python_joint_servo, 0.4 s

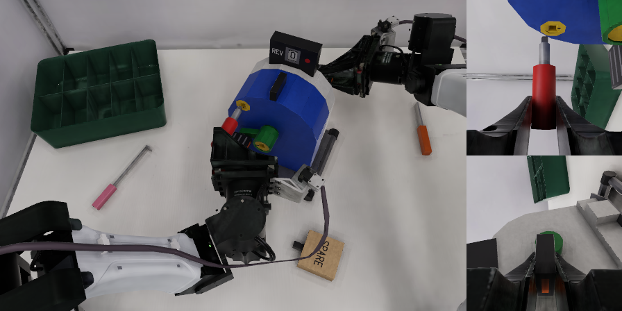R joints 2 122 85 5 -61 62, 487 -123 176, 39 89 -26, -10 -24 -97, 16. L joints -64 101 41 61 -65 90, 310 60 215, 100 3 1, 1 -2 -100, 22. Camera -3 6 703, 50 7 -86, 4 -100 -5
right.servo_j([0.041, 2.137, 1.487, 0.092, -1.056, 1.082])
right.gripper.move(0.016)
left.servo_j([-1.113, 1.771, 0.714, 1.062, -1.141, 1.566])
left.gripper.move(0.022)

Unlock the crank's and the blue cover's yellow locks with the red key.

right.gripper.move(0.004)
left.servo_j([-1.100, 1.800, 0.720, 1.069, -1.115, 1.574])
left.gripper.move(0.000)
